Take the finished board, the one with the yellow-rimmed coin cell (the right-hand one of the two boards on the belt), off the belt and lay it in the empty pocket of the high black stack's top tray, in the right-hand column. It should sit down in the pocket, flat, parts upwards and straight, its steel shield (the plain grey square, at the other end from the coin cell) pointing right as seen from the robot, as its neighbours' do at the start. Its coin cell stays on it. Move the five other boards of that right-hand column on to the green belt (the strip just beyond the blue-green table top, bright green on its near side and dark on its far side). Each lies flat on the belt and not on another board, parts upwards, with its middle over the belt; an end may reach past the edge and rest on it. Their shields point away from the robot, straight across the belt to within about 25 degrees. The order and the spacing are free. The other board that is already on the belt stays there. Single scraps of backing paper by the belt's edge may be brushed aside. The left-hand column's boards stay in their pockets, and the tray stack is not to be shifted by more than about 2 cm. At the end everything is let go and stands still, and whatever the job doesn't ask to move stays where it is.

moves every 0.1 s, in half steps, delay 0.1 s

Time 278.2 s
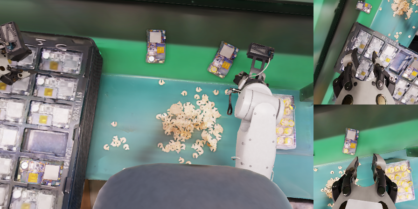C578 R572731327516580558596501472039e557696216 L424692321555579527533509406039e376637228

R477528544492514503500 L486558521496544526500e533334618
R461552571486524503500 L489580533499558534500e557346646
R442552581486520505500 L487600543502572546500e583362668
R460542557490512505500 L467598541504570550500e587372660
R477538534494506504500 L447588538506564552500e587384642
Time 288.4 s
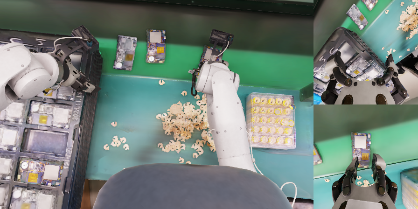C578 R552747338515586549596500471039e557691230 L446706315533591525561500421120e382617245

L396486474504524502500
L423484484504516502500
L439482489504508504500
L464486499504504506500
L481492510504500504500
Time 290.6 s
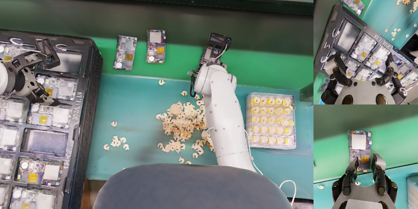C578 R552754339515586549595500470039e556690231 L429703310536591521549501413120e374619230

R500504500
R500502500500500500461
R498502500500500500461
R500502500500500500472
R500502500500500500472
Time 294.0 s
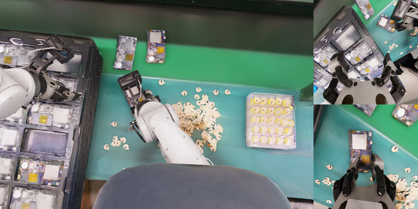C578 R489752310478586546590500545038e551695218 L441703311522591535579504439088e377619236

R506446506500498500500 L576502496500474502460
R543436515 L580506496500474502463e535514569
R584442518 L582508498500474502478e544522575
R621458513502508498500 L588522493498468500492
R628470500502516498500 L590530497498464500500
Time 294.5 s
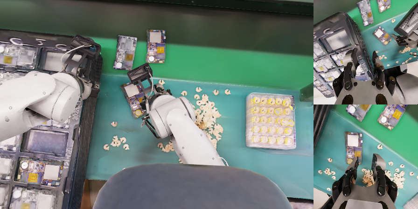C578 R507738312479586546590499543038e560696216 L462706312506591540595507469039e390619256

R628480494502520496500 L586550497498460502500
R626482494502522496500 L582562498498456504500
R620482497500524496500 L555582512501442514500e705418611
R618482497500524496500 L546606521504426520500e722466599
R608484498502522496500 L540628523504416526500e719524581
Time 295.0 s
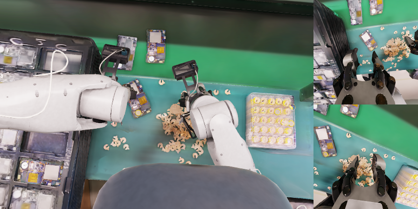C578 R535734311490586550597496526038e571697210 L480717309504593535599500489039e412619272

R602486496500520496500 L540642521504412528500e713572562
R582488498500516496500 L539640513502420526500e696590539
R570488501500514496500 L540632501500430522500e674594519
R554492498500510498500 L532604496501454514500e629572502
R544494499500506500500 L520570494500480506500e576542494
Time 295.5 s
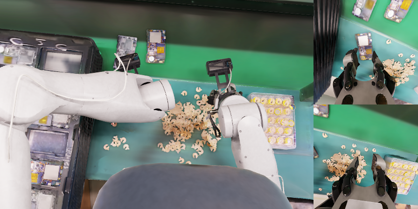C578 R556730311500586550599493512038e577697207 L489743311476592530592511538039e442628280

R522498498 L498530502500494504500
R508498499 L494506502
hold
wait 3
L498518498
L498534498
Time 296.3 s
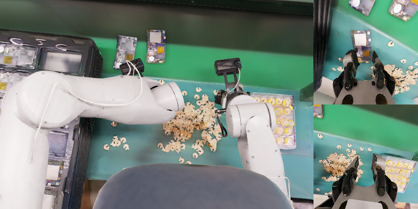C578 R558730311500586550599493511038e579697207 L489746312474592530591513540039e450632280

L498540496
L498534498e534502495
L500522498e538488497
L496508504
L498506506
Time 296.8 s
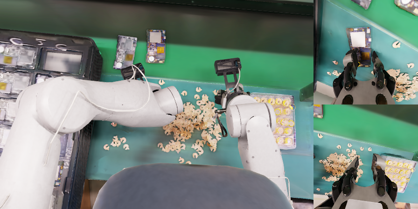C578 R558730311500586550599493511038e579697207 L489753311474592530591513540039e455634279

L500506502
L500504498500500500461e518490499
L500502500500500500461e516488499
L500500500500500500471
L500500500500500500471
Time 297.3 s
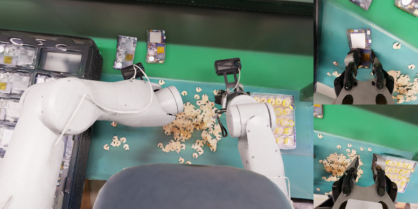C578 R558730311500586550599493511038e579697207 L489754311474592530591513540030e458633279

L500500500500500500471
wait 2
L502502500
L504502500500500498490
hold
Le506492500
L502494500e510484499
L502488500
L500472500
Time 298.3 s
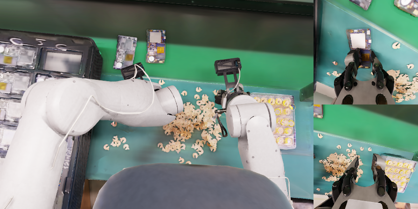C578 R558730311500586550599493511038e579697207 L489752311474592530591513539030e459629279

L500462502
L500458504
L500460504e504454500
L500476502e508468499
L498490504
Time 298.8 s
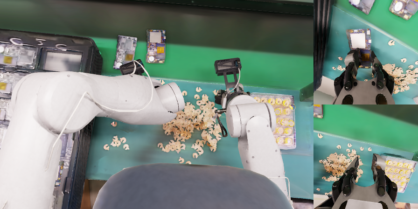C578 R558730311500586550599493511038e579697207 L490744311474592530591512540030e458623279

hold
hold
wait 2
L493478492500526500490
L487456485500554500490
L472436476502562502490
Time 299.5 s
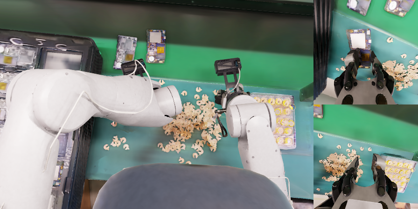C578 R558730311500586550599493511038e579697207 L489740310481592534597512520030e456615278

L463426469502562502490
L455412457500562502490
L446400452500562502490
L432406447502560502490
L420416446502560504490
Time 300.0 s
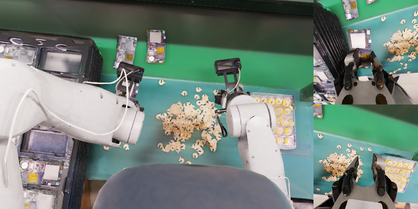C578 R558730311500586550599493511038e579697207 L478719298504591541592512463030e444589272

L407438443500560504490e435414437
L400454446502560502490e437432441
L391474444502558502490
L388484447502558504490
L382496447502556504490
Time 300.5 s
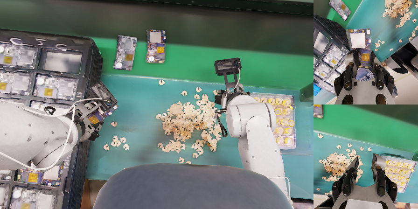C578 R558730311500586550599493511038e579697207 L455708283526591533554514417030e433573260

L380504447502556504490e474506500
L377508445500558504490e467520511
L380510447500556502490
L392518454500550502490
L408526457500544502490
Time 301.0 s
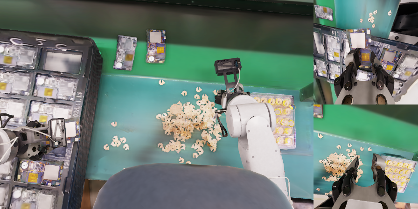C578 R558730311500586550599493511038e579697207 L427710270540590516503516401030e427576261

L446534474500526502490
L475538488498508502490
L494524494
L500508498
hold
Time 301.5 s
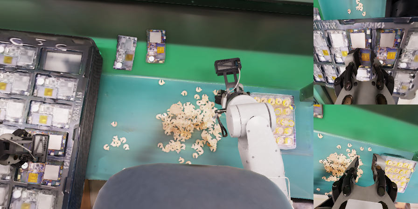C578 R558730311500586550599493511038e579697207 L420715266540591511492516402030e422584266

hold
L500506500502502502490
L500510498
L502514496
L502516498
L500516500
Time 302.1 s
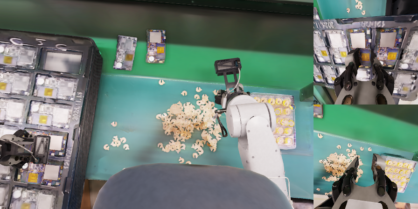C578 R558730311500586550599493511038e579697207 L420718266540591511491516402030e422585267

L500516500
L500514500
L500510500
L500504502502500500514
L500502502502500500509
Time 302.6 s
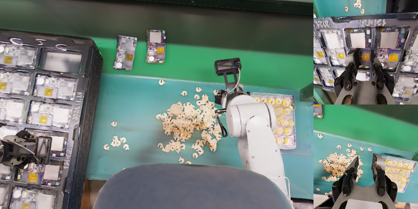C578 R558730311500586550599493511038e579697207 L419720266540591512490517402034e420588268

L502502500502500500506
hold
hold
hold
L501480508
L501460516498500500500
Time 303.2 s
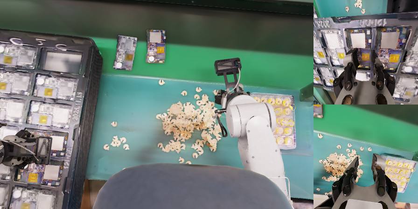C578 R558730311500586550599493511038e579697207 L420719266540591512491517402038e422586267

L502454550498502502500
L504458578498504504500
L509470592500506504500
L509480588498506504500
L507500560
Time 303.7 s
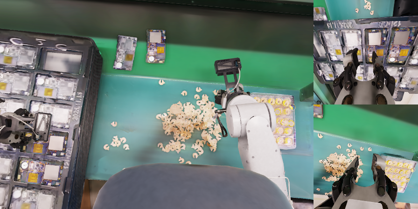C578 R558730311500586550599493511038e579697207 L421711284537592507488513402038e428581266

L505516538e491514509
L503514512e488510503
L502504506
hold
hold
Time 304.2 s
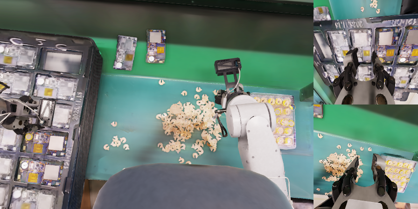C578 R558730311500586550599493511038e579697207 L422713287537592507487513402038e428583267

hold
L498516498
L498532496
L498534496
L500530498
L500520502
L500512500
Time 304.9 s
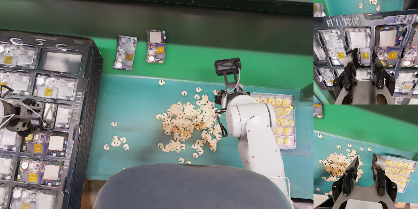C578 R558730311500586550599493511038e579697207 L421720286537592507487513402038e426587269

L500506502
L500506502
L500504502500502500462
L500502502500502500462
L500502498500500500471
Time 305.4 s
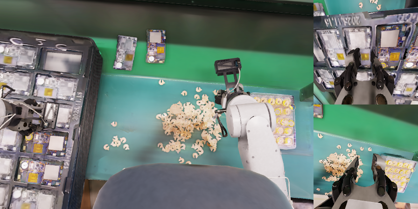C578 R558730311500586550599493511038e579697207 L421721287538592507487513402030e426588270

L500502498500500500471
L500502498500500500471
L500494498
L500486498
L500470498
L498460500
L498458502
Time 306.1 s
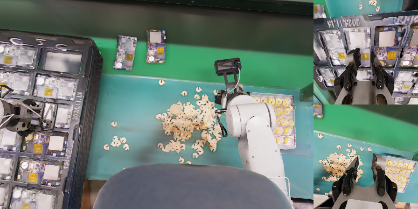C578 R558730311500586550599493511038e579697207 L421716286538592507487513402030e427585268

L498458502
L498474502e497476482
L498490504e493490490
hold
hold
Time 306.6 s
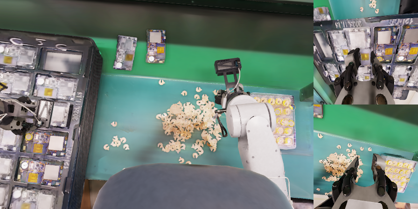C578 R558730311500586550599493511038e579697207 L421711286537592507487513402030e428580265

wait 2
L522492502500474500490
L542488505500448500490
L558484502498442500490
L560484501498440500490
L564484503500442498490e504466468
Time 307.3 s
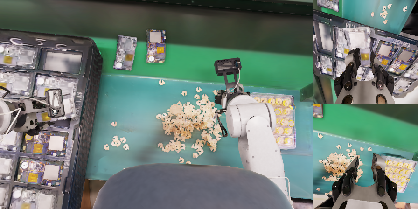C578 R558730311500586550599493511038e579697207 L431709288530593522529513405030e430574260

L566486501500442498490e500470468
Re516496503 L577484506500442498490
Re518496505 L583484506498442498490
L601492512500444498490
L618500517500444498490
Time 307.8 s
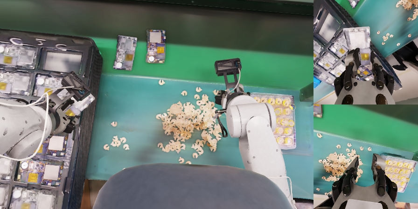C578 R558730311500587550599493511038e581696207 L452706292511593536581513442029e433573259

L618528523498446496490e510552555
L611552532498446496490e512586579
L599578532496442496490
Re520494504 L591592537498442496490
Re522494504 L579604538498442496490
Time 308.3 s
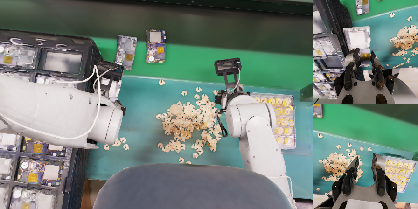C578 R557730311500586550599494511038e581696207 L473719301494593537599512488029e440590271

R504500500 L575610540498442496490
L565612537498446498490
L559612534498450498490
L540594523498466500490
L525578512500482500490
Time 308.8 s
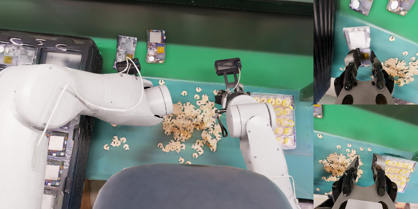C578 R558730311500586550599493511038e583695208 L489745311480593530594510533029e454619280

R490502501e517494507 L510554503500492500490
R478504502500498500500e515494509 L500536498
R472506500500494500500 L498516500500500502514
R468508498500494500500 L498508500500500502510
R456510499500492502500 L492474499500508500507
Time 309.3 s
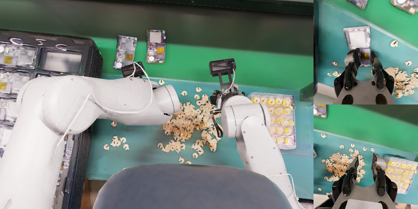C578 R551731311498586551599494515038e583695210 L490752311479593529593510535038e457624279

R446510500500492502500 L484446497500518500500e488434505
R438510501500492502500 L470424502500540502500e476404504
R432512501500490502500 L458418503502558504500
R432512499498490502500 L446422498502560504500
R432512499498490502500e481500519 L443426494500562504500
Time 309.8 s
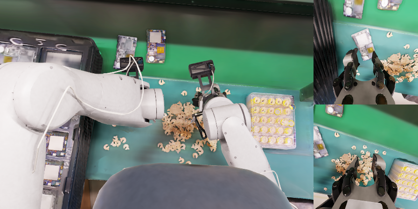C578 R537734311493586550597495522038e578696212 L484736311492593536600510498038e451607278

R430512499500490502500e479500520 L433420491500562504500
R430512499500490502500 L423412492502560502500e431396459
R424514500500488502500 L409408489502560504500e422398446
R420514500500488502500 L401408486502560502500
R412516499498488502500 L399430492502558502500
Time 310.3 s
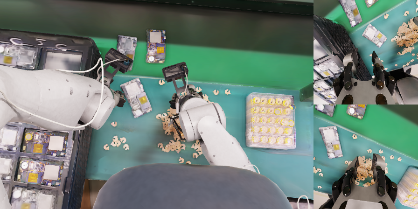C578 R516737311486586549595497532038e570696217 L465713307516593534576510436038e435583268

R404516499498486502500 L396452498502558504500
R404514499500486504500 L398474502502558504500
R408516499500486504500 L398484506504558504500e444496480
R424518498498488502500 L402496508502558502500e439514491
R436518499498492500500 L406502509502558500500
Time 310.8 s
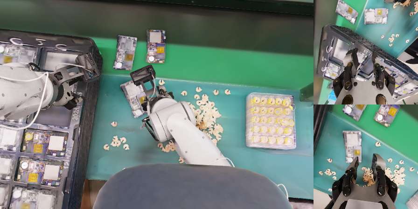C578 R496741310478586547591500542038e561695220 L444707306531593522533511406038e424577261

R460520501 L405510511502558502500
R476524500500496500500 L404514507500558502500
R492516501 L428524506500542502500
R498508498 L448532504500526502500e467540513
L476522500500514500500e476524506
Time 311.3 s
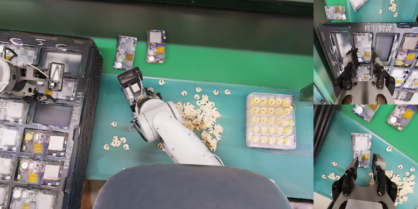C578 R490745310477586546589500545038e556694222 L425711307537593507488512402038e416584263

L494506500
hold
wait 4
R500516502 L500516498
R502532504 L500534498
R504536502 L498538496
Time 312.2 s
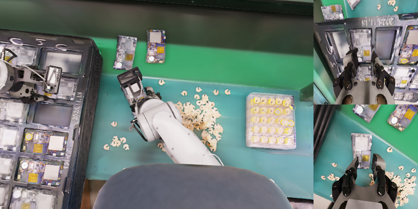C578 R490748311477585547589500545038e556694222 L424715308537593507486513402038e413588264

R504532500 L498532498
R502522498 L500522500
R502516496 L500514498
R500510498 L498508500
R500508498 L498508502
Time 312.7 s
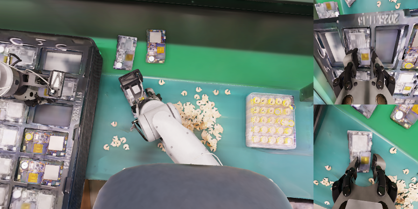C578 R490753311477586546589500545038e556694222 L424720307537593507486513402038e413592266

R502504498498500500461 L498504502500500500462
R502502498500500500461 L498502500500500500462
R502502500500500500472 L498502498500500500471
R502502500500500500472 L498502498500500500472
R502502498500500500472 L498502498500500500472
R502494498 L498494498
R502486500 L498486498
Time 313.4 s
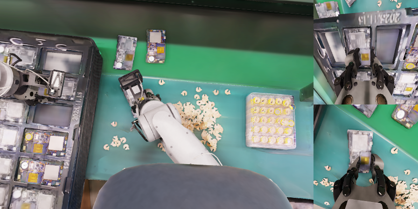C578 R490753311477586546589500545029e556694222 L424720307538592507486513402029e413591266

R500470502 L498472500
R500458504 L500460502
R498454506 L500458502
R498456506 L500458502e490472477
R500472504 L500476500e489484483
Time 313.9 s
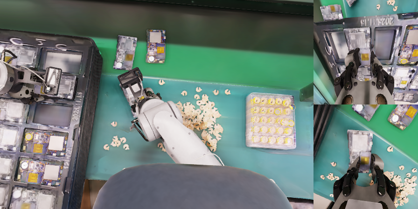C578 R490744310477586546589500545029e556694222 L424711307537593507486512402029e412586263

R500486506 L502490504
R500496504
R500496502
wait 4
R527494510500508500490 L520494500500474500490
R554492518500516500490 L540486501498448500490
R591496531500516500490 L562482499498442498490
